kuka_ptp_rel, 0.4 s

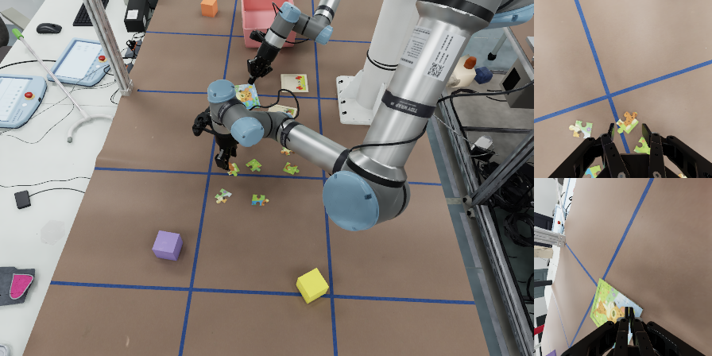R joints 23 -58 84 -48 82 132, 480 -59 28, 47 31 -82, -69 -45 -57, 6. L joints -48 -112 -88 -106 -121 -35, 529 369 46, 0 0 -100, -32 -95 0, 59. Camera 397 1098 1017, 0 -57 -82, -100 -3 2

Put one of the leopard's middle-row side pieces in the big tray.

R: PTP_REL {A1 0.00, A2 -0.01, A3 -0.18, A4 0.18, A5 0.08, A6 -0.56}
R: GRIP(19.0)
L: PTP_REL {A1 -1.98, A2 1.78, A3 5.83, A4 -6.56, A5 -0.97, A6 6.18}
L: GRIP(59.6)
